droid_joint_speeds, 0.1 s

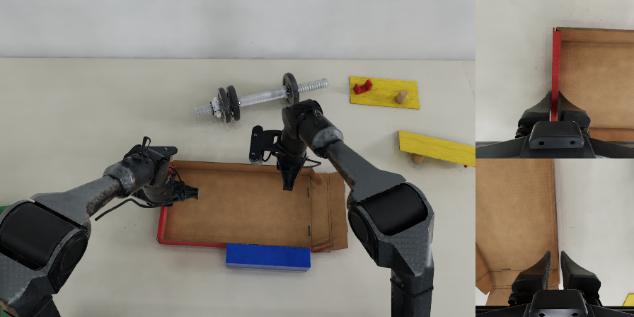R joints 25 125 -93 2 63 -60, 389 -118 51, -1 0 -100, 99 -11 -1, 19. L joints -26 111 -61 2 43 -25, 308 162 26, 4 1 -100, -3 -100 -1, 8. Camera 11 0 909, 42 0 -91, 2 -100 1

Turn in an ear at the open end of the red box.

[-0.25, -0.22, 0.37, 0.01, -0.35, 1.49, 0.86, 0.00, 0.00, 0.00, 0.00, 0.00, 0.00, 1.00]
